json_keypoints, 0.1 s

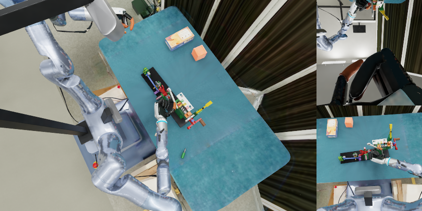R 391 -71 192, 95 -12 -28, -8 78 -62, 9, tips -33 97 107, -57 108 136, -43 77 79, -57 76 66, -73 78 56. L 332 305 402, 11 -99 -3, 99 11 1, 23, tips 13 95 118, 35 122 141, 30 83 80, 44 81 69, 59 84 56. Camera 197 -224 1051, 12 20 -97, 87 -50 0
{"right": {"points": [276.2, -57.0, 224.9, 391.8, -82.7, 200.9, 389.4, -60.0, 182.6], "thumb": [-32.6, 97.1, 107.5], "index": [-56.8, 107.5, 136.2], "middle": [-42.6, 77.1, 78.7], "ring": [-56.9, 76.2, 66.1], "little": [-72.6, 78.1, 56.4]}, "left": {"points": [319.6, 424.4, 405.1, 353.9, 307.4, 401.9, 311.0, 302.8, 401.6], "thumb": [12.8, 94.9, 117.8], "index": [34.8, 121.5, 140.8], "middle": [30.0, 83.4, 79.8], "ring": [44.4, 81.4, 69.3], "little": [58.5, 84.3, 56.3]}}

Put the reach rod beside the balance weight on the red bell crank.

{"right": {"points": [274.5, -47.3, 213.9, 390.3, -73.6, 194.3, 389.0, -60.7, 179.1], "thumb": [-32.8, 97.0, 107.8]}, "left": {"points": [319.9, 424.4, 405.2, 356.2, 307.6, 401.9, 308.7, 302.6, 401.6], "thumb": [12.5, 95.3, 117.1]}}
